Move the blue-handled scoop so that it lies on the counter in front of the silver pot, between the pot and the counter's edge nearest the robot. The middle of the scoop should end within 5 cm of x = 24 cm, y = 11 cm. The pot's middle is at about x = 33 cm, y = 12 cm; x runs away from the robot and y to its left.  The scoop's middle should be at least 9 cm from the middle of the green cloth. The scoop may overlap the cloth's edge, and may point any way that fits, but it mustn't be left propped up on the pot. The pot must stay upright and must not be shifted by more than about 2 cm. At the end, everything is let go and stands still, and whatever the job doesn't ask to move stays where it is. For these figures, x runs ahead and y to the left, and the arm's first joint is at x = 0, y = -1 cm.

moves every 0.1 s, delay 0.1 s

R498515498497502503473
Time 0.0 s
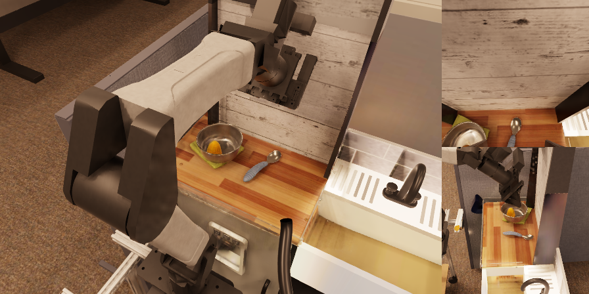C546 R533609394538565566587498451074

R496530496494505507473
R496530496494505507485
R495544494491506509507
R493553493490507511500
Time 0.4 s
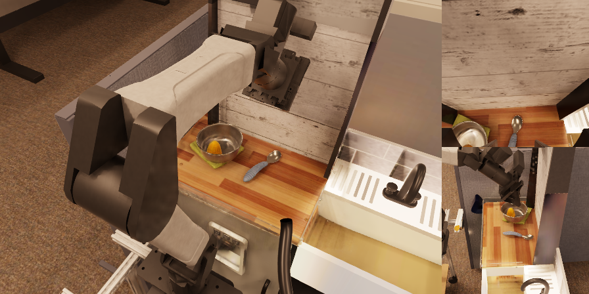C546 R533612393538566564586501449048

R492557492489507511500
R491559491489508512500
R492557492489509512500
R493553493491508511500
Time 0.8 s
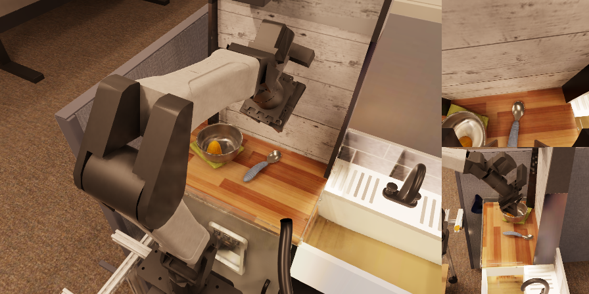C546 R531626391534575556583504444046

R493552493491508510500
R492549493491508509500
R493544493492507509500
R493539494493506508500
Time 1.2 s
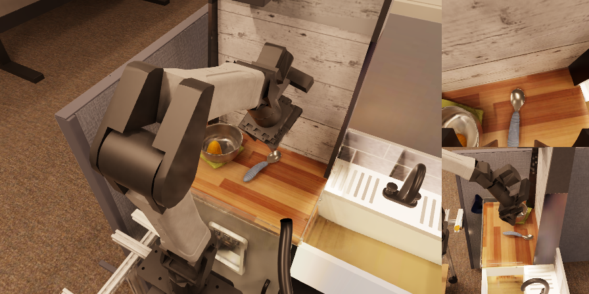C546 R529639390530582548578507438046

R494530494495505506500
R495527494495505505500
R495525494495504505500
R495526493494504506500
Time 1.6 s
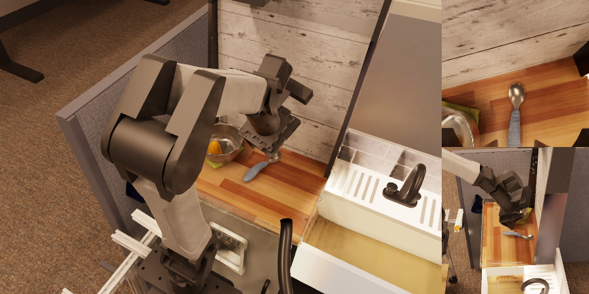C546 R529645390529585545575509435046

R494526491493504506500
R493525490493504506500
R493524490494503505500
R494524490494503505500
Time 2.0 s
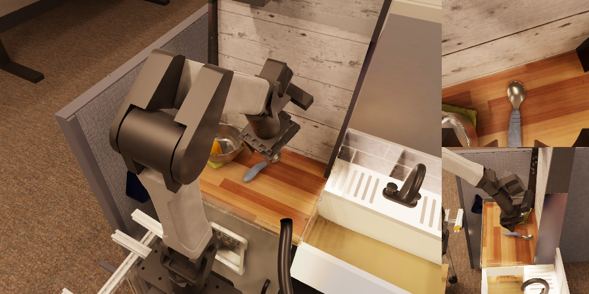C546 R528649389527587542573510433046

R494523490494503505500
R494520491494502505500
R494517491495502504500
R494514491496501503500
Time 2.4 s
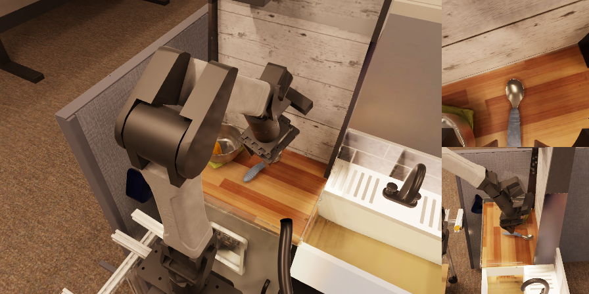C546 R528652389526588540572510431046

R495514492496501503500
R495514491496501503500
R494514491496501503500
R495512492496501503500
R496508495497501502500
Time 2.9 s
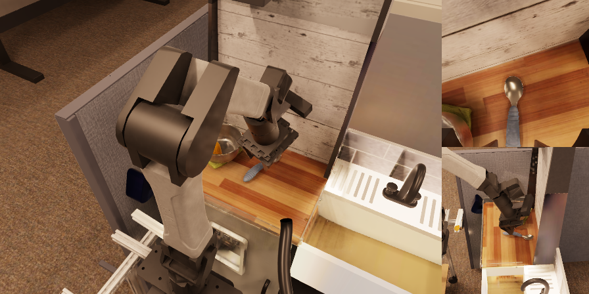C546 R527654388525589538572510431046

R499503498
hold
hold
hold
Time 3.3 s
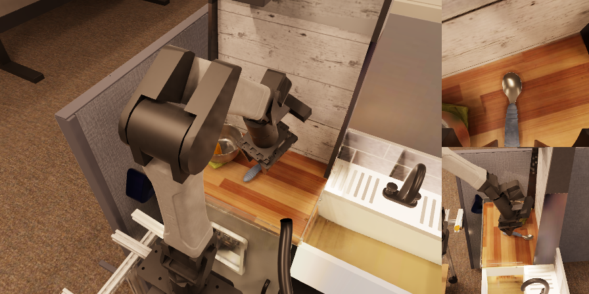C546 R527655387524590537571510430046

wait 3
R500505502
R502509505499499500500
R503511508
R504506509
R505503511503499498500
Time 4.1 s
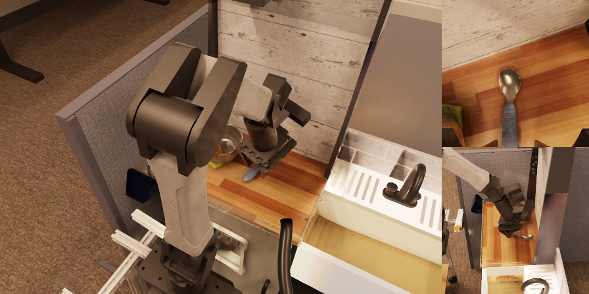C546 R526659386522592533571508430046

R505501513504499498500
R505503513503499498500
R504504512503499498500
R504503511503499498500
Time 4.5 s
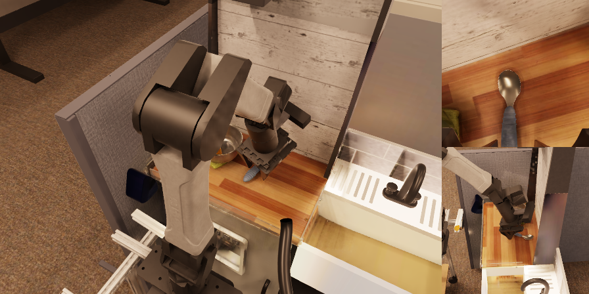C546 R527661387522592533571508430046

R504502511504499498500
R503501510504499498500
R503500508503499498500
R502499507503499498500
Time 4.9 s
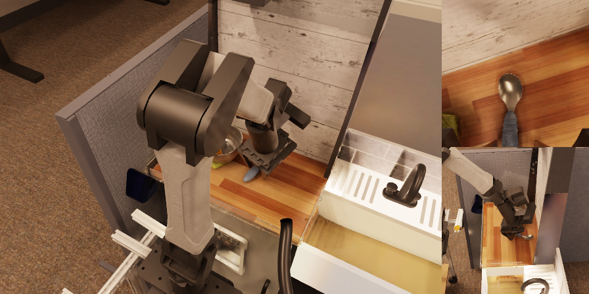C546 R527662388522591534571509430046

R501499506
R501499506
R501499505
R501499505
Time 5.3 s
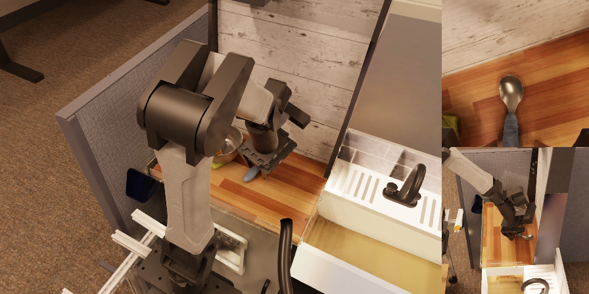C546 R528662389523591535571509430046

R501499503
hold
hold
hold
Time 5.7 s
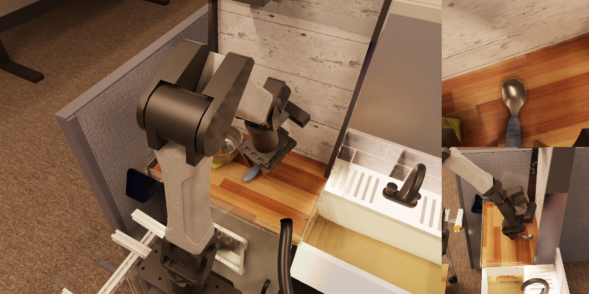C546 R528662390524590536571509431046

hold
R500500499499500500460
R500500499499500500460
R500500499499500500468
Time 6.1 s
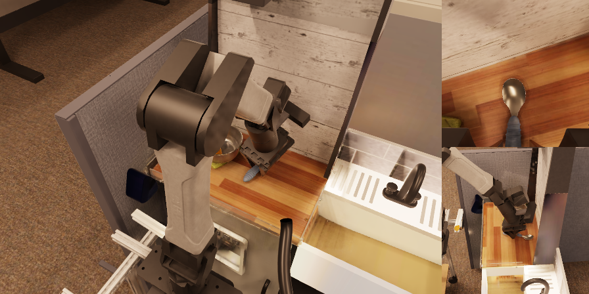C546 R528662390524590536571509431025

R500500499499500500484
R501500499499500500484
R501500499499500500484
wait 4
R499489498499505500490
R497477496500511500490
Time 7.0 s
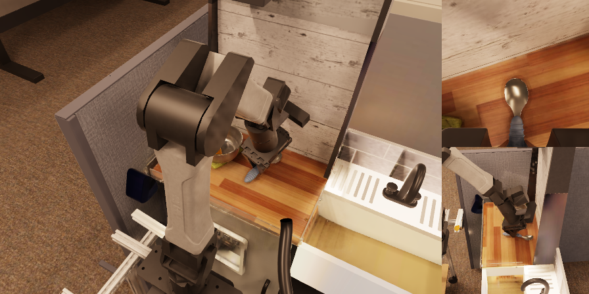C546 R528662390524590536571509431017

R490473493501518500490
R484470491503524499490
R477476489504528499490
R472485484504531499490
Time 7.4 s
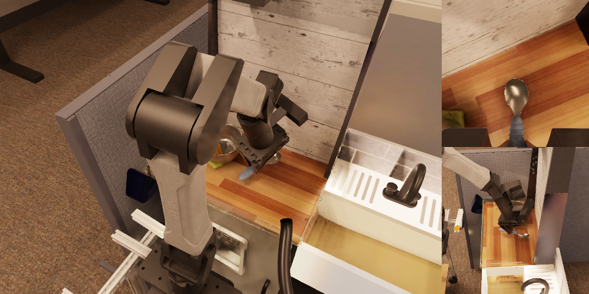C546 R525657387528591529561506421017

R467494480503533500490
R463499477501534500490
R462498483502535500490
R463497488503536499490
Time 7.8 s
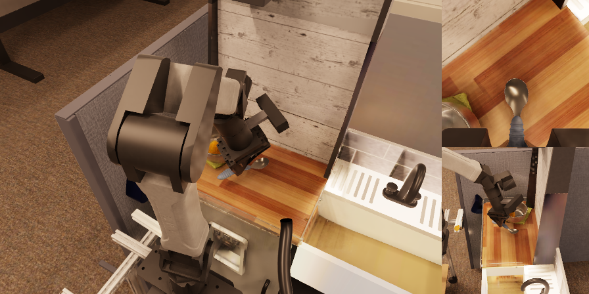C546 R513655382536591520540505408017

R465497493504537499490
R468496498505537499490
R481495503505529499490
R485500507505528499490
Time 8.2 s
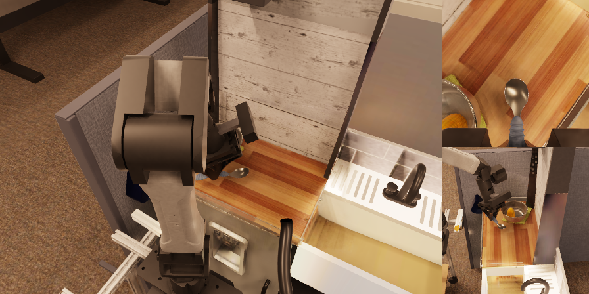C546 R501655379541591508513503401017

R486503507505527499490
R486505508505524499490
R487507508505520499490
R492506509506517500490
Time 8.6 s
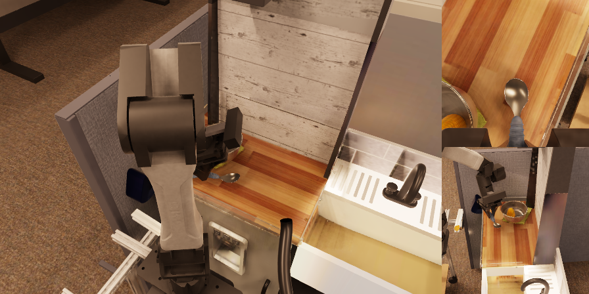C546 R497657378544590499492502400017

R494506509505514500490
R494505510506512500490
R493503511506509500490
R495504510506507501490
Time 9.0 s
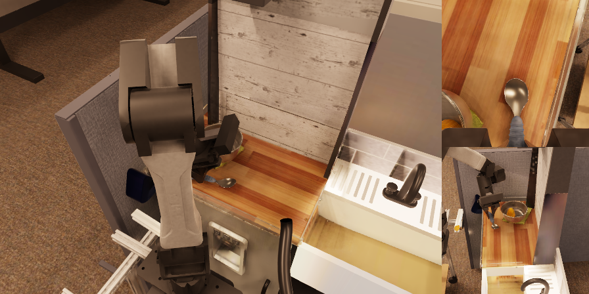C546 R495660379545589494481503402017

R496505510505506501490
R497505510505504501490
R497504509505503501490
R497501509505502501490
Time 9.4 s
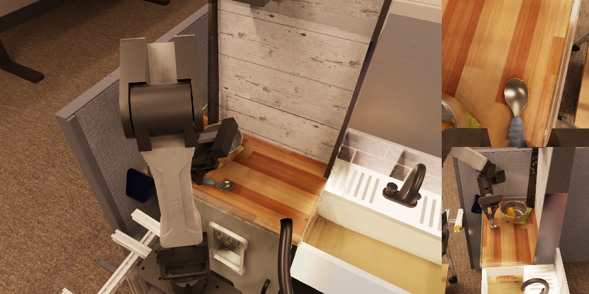C546 R495662378545589492477503403017

R497500509505502501490
R497500509505502501490
R497500509505502501490
R497500509505502501490
R497500508504502501490
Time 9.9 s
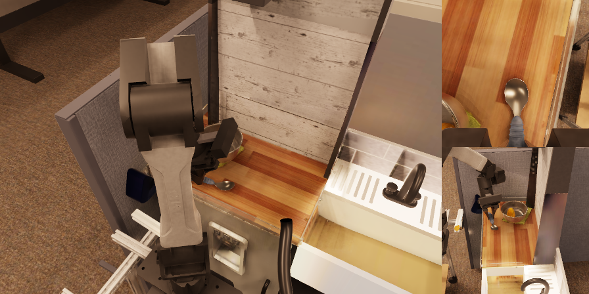C546 R495662379545589493476504403017

R498500505503501501490
R498500503
hold
hold
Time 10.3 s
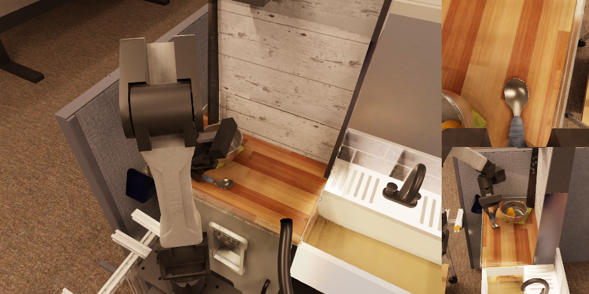C546 R494662381545589495475507403017

hold
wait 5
R500500499500500501516
R500500499500500500516
R500498499500500500516
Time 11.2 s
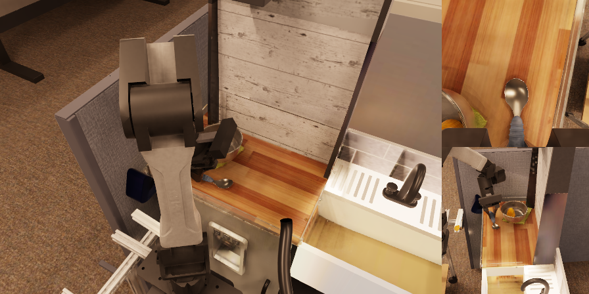C546 R494662381545589495475507404026

R500497499
R498482500
R496468501
R494451504
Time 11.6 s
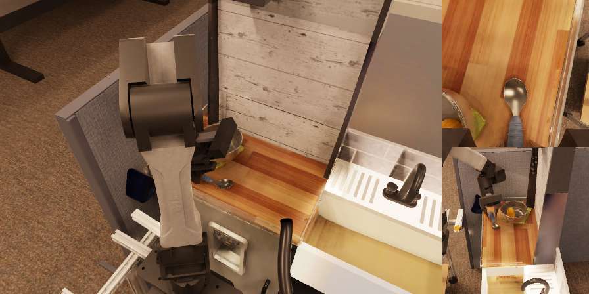C546 R494661381545589495475507403033

R493441504
R495446499
R496455492
R499474488496501499500
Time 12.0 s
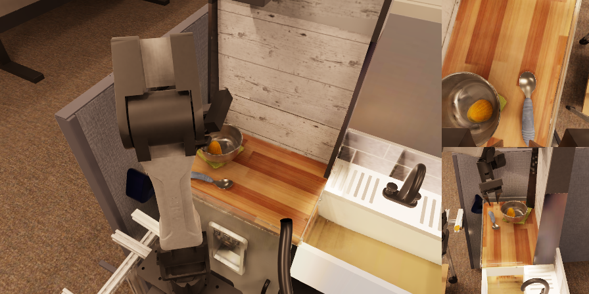C546 R491644385544590499476511404033

R501487488496501499500
R501494491497501499500
R501495495
R500495498
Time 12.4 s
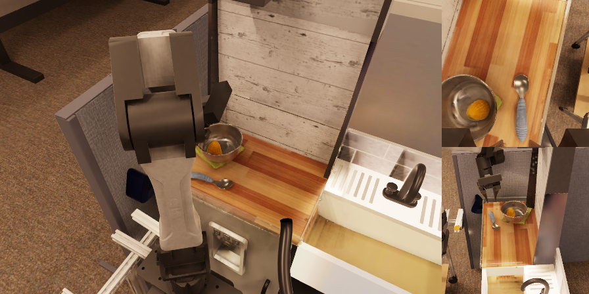C546 R491641383544589495476507403033

R500495500
R500495501
R499496502
R499497501
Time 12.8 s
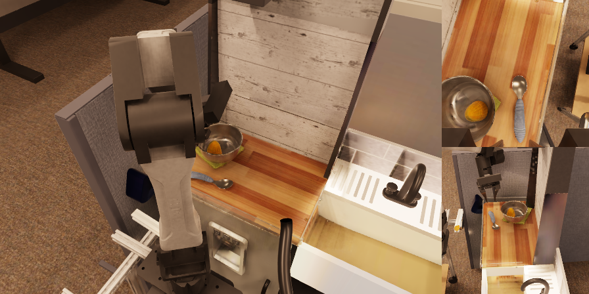C546 R491640382545589495476507403033

hold
hold
hold
hold
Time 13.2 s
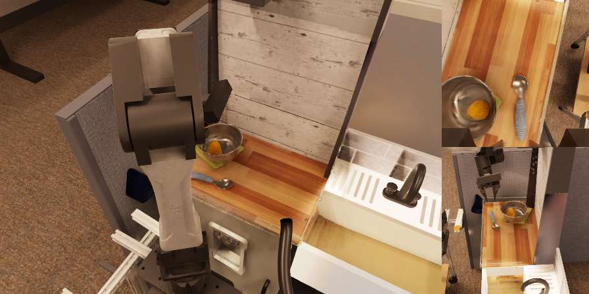C546 R491639382544589496476508403033

hold
hold
hold
hold
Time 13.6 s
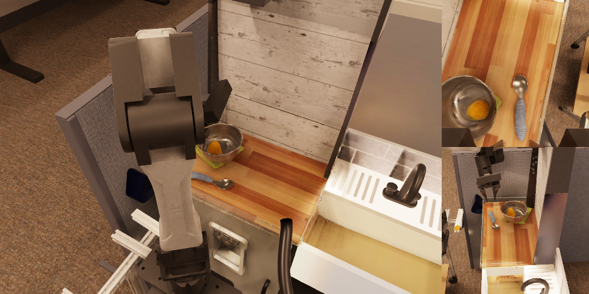C546 R491639382544589496476508403033

hold
hold
hold
hold
